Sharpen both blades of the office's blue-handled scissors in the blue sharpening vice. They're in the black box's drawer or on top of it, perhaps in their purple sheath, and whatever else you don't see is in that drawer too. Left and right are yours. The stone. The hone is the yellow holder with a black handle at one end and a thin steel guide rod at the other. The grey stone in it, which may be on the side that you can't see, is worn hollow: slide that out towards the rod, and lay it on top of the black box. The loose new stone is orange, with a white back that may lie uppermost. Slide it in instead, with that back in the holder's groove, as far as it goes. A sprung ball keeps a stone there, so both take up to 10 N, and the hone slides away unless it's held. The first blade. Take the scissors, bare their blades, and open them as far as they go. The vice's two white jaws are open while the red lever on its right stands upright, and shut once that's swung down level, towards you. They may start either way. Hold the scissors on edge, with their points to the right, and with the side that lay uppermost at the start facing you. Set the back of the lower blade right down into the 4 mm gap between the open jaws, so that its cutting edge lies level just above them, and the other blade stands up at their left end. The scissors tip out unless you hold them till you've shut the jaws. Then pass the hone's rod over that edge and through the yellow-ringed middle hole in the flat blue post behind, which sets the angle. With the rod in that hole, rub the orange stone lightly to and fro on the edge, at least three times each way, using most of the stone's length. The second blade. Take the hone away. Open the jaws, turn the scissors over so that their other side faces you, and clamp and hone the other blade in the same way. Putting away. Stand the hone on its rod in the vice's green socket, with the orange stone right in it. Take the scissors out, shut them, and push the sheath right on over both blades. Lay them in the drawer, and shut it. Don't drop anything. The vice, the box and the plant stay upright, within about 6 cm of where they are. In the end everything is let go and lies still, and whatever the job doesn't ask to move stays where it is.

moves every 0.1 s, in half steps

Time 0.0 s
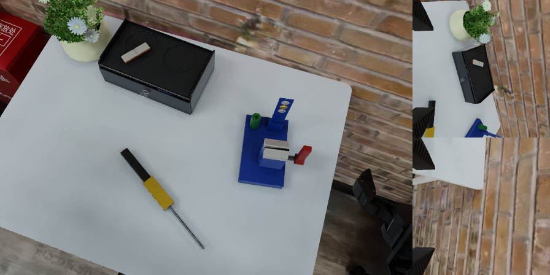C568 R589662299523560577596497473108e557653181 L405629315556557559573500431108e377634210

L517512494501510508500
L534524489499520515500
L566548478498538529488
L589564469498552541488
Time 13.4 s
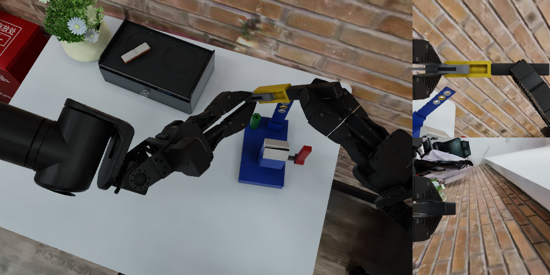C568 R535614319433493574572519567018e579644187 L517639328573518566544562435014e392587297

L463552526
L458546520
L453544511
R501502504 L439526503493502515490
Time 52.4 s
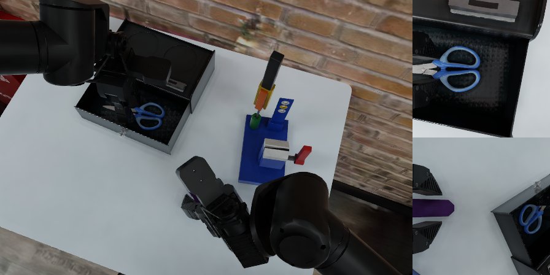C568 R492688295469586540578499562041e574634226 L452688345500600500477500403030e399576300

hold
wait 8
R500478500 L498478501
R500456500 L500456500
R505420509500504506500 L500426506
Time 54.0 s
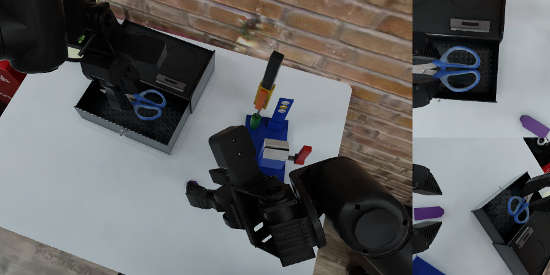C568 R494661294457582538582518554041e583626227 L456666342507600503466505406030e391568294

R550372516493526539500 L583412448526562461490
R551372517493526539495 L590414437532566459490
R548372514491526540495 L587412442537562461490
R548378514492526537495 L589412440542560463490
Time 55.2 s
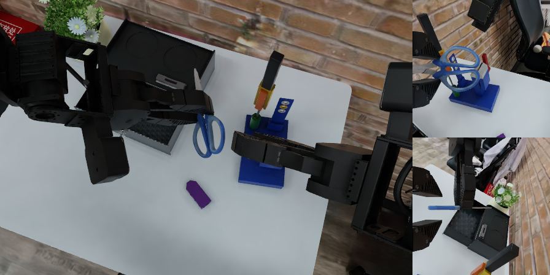C568 R510615297434559547574564523036e598616215 L497626315573565523434575498030e370578277

L500498504
L500498504
L500498504
L500498504
L500498504
L500498504
L500498504
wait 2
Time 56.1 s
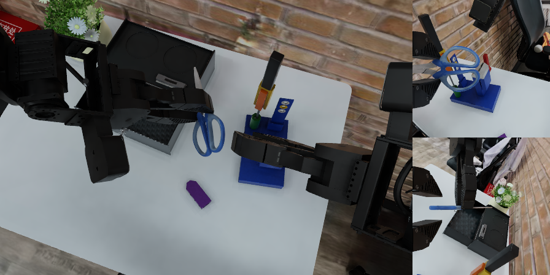C568 R510615297435559547574563523036e598617216 L496626315573565523434575498030e370578277

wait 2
R488510507
R476520515
R461532521501498502493
R452538526501500502493
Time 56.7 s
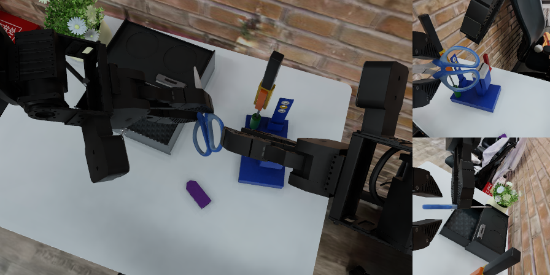C568 R505620301435559548574563523033e595619218 L496626315573565523434575498030e370578277

R456534520499498503488
R465526515499498503490
R484514508501500502472
R491504499499498503475
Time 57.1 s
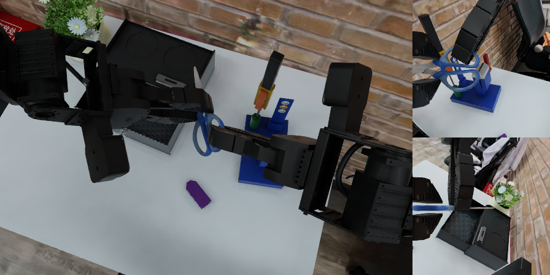C568 R500624304435558548574563524015e591623221 L496626315573565523434575498030e370578277

R498498501500500500485
R498498501500500500494
R498498501500500500494
R498498501500500500494
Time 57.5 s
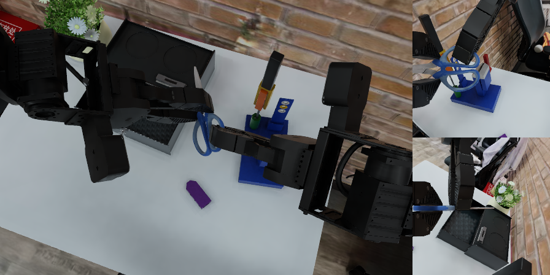C568 R500624304435559548574563523007e591623221 L497626315573565523434575498030e370578277

L499502498500500500517
L499500498500500500517
L499500498500500500514
L499500498499500498506
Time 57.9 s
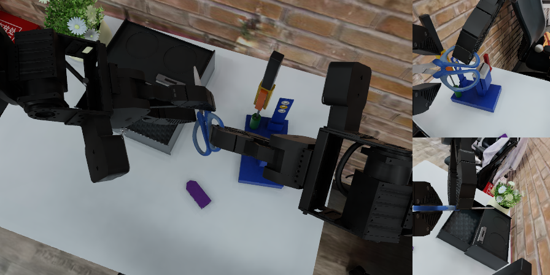C568 R500624304435559548574563523007e591623221 L496626316573564524434575498045e370578277

hold
hold
L501502497
L501502497
L486490492
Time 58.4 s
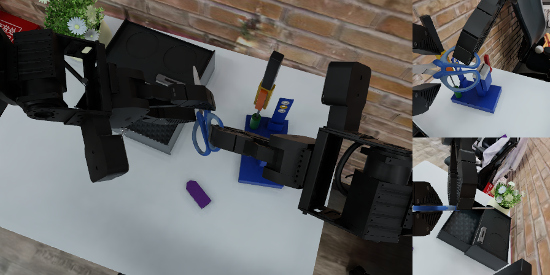C568 R499624304435559548574563524007e590623221 L496626315573564524434575498045e369580275

L472476487
L451456484488492490500
L434446482473484478500
L440460488455472463500
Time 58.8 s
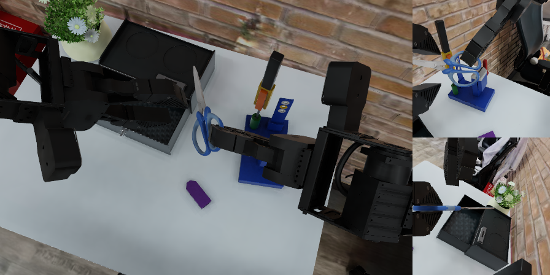C568 R499624304435559548574563524007e590623221 L485618312578559520444580480045e362593263

L451476495440464452500
R497498499504504511494 L453488494430466453500
R492496496508508523494 L451490495426472455500
R492502490512512534494 L451490499424476456495
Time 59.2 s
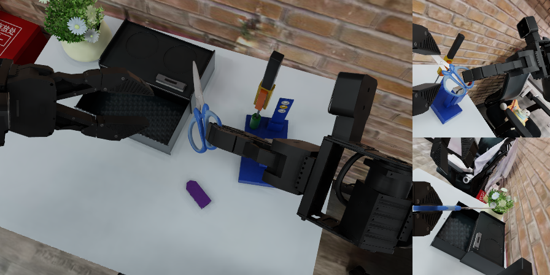C568 R498622304430548553567570525007e589629214 L475613310591538513481569430045e360610245

R490500489516516543494 L449494500420478457495
R490506484515516546494 L454496498419482459494
R487504483515516546494 L458498496420486461500
R486504484513516546494 L474510488422484461500
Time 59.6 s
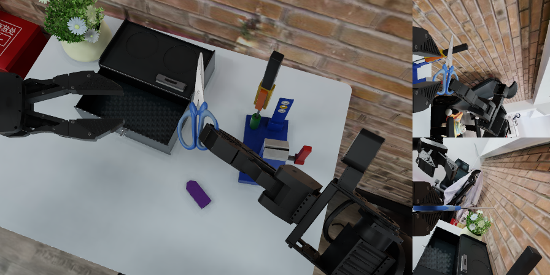C568 R496621303427515566544585529007e580642193 L466611309599514509507518402039e362617231

R486504484513516546494 L489524483422478461500
R489506487509512537494e420538415 L506536470421478459500
R491506488507508530494e432526438 L515540467422478456500
R498504494504506516494 L520542463423482452500e546536406
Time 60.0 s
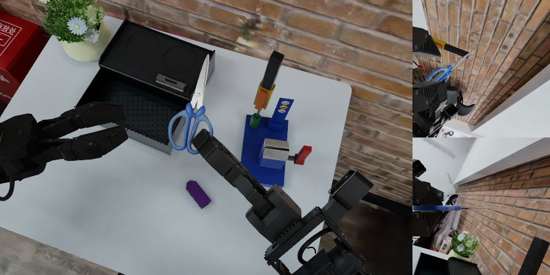C568 R494621301431492572525591534007e567650178 L467618305597491525519457411039e367623214

R499508498 L520540463423488447500e555536412
L521538465425494442500
L519540465429496441500
L519540472437498444500
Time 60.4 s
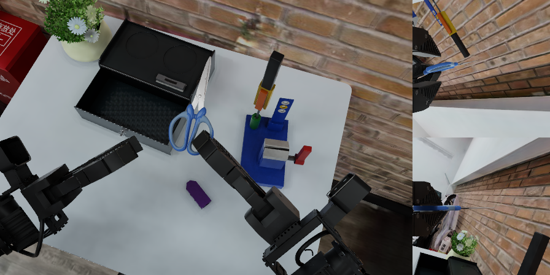C568 R494621301432492573524591533007e566650176 L470625298586469540495416447039e378629199

L521536475445502448500
L527516492465502468500
L535498508484502487500
L522488509495500493500
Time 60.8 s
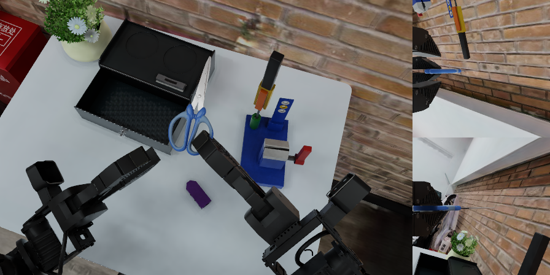C568 R494621301432492573524591533007e566650176 L476628298580462547477409467039e384632196

L507492502
hold
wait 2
L512492508
L523484517
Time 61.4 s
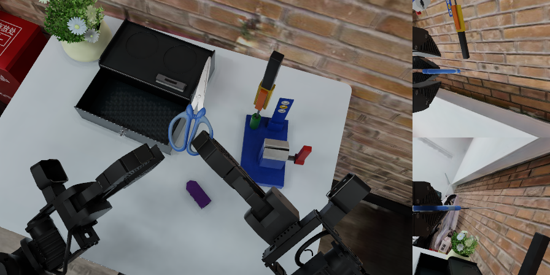C568 R493621301432492573524591533007e566650176 L478627299580463547477408467039e385634197

L536474523502502499490
L545470528502502499489
L541472523502500499486
L532478516501500497491
